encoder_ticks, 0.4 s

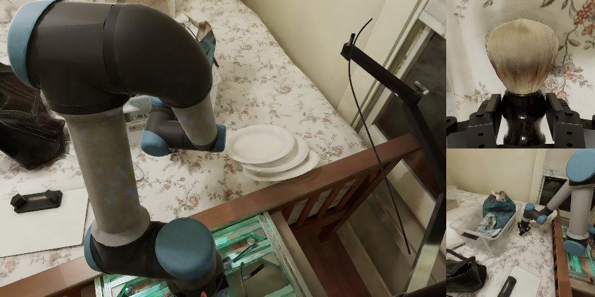R joints -208 -70 138 -164 -86 74, 440 -67 52, 13 0 -99, -97 21 -12, 35. Camera -200 -1 881, 55 -22 -80, -37 -93 0
-321,1250,3618,179,1064,2891,35

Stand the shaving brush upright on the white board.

-325,1237,3624,189,1065,2889,0
